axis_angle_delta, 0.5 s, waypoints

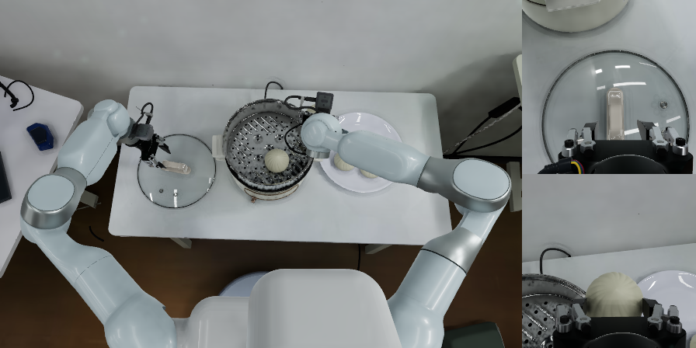R 634 -138 253, 56 -9 -82, -16 -99 0, 71. L 536 357 108, -5 -30 -95, -98 17 0, 55. Camera 76 22 1345, 32 1 -95, 2 -100 -1

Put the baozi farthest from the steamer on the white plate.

right position: 1.9 -9.0 -3.1; rotation: 0.03 -0.07 1.00 5.0; gripper: 6.8
left position: 0.0 0.0 0.0; gripper: 5.5
